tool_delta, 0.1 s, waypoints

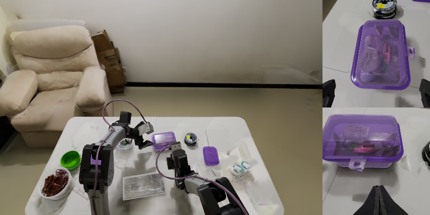R 67 831 430, -17 55 81, 98 0 21, 0. L -62 794 515, 75 62 23, 24 8 -97, 90. Camera 911, 0 73 68, 100 0 0

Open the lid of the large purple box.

R500500501500499500500 L505501500498504500500
